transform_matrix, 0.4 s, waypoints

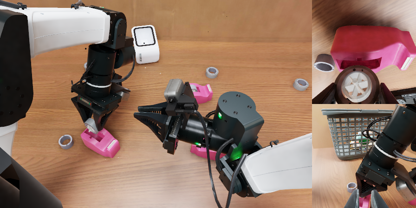R 246 7 179, 32 95 -1, 95 -32 -1, 12. L 287 134 83, -37 23 -90, -52 -85 0, 41. Camera -22 -31 545, 63 1 -78, 2 -100 0
right matrix: 0.011 0.947 0.320 0.246 0.002 -0.320 0.947 0.007 1.000 -0.010 -0.005 0.179; gripper: 0.012
left matrix: 0.768 -0.524 -0.369 0.287 -0.470 -0.852 0.231 0.134 -0.436 -0.004 -0.900 0.083; gripper: 0.041

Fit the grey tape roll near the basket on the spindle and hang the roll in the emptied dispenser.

right matrix: 0.008 0.947 0.320 0.246 0.002 -0.320 0.947 0.007 1.000 -0.007 -0.005 0.179
left matrix: 0.764 -0.521 -0.381 0.283 -0.466 -0.853 0.233 0.135 -0.447 -0.001 -0.895 0.068; gripper: 0.035
